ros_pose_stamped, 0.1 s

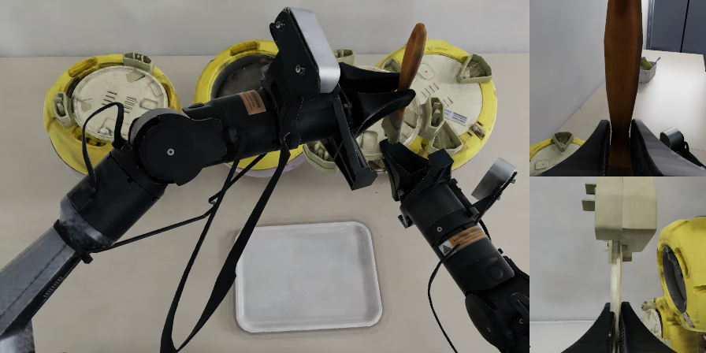R 290 -150 337, 89 45 -6, -5 -2 -100, 4. L 268 -117 493, 34 -93 -14, -94 -34 -4, 14. Camera -3 -11 863, 44 4 -90, 2 -100 -4
right_pose: {position: {x: 0.2901, y: -0.1496, z: 0.3371}, orientation: {x: -0.619, y: 0.381, z: -0.358, w: 0.586}}
right_gripper: {position: 0.0040}
left_pose: {position: {x: 0.2681, y: -0.1173, z: 0.4930}, orientation: {x: 0.611, y: -0.442, z: 0.546, w: 0.366}}
left_gripper: {position: 0.0144}

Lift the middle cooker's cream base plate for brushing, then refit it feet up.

right_pose: {position: {x: 0.2836, y: -0.1578, z: 0.3530}, orientation: {x: -0.600, y: 0.376, z: -0.370, w: 0.602}}
right_gripper: {position: 0.0000}
left_pose: {position: {x: 0.2682, y: -0.1220, z: 0.4810}, orientation: {x: 0.622, y: -0.441, z: 0.532, w: 0.368}}
left_gripper: {position: 0.0000}
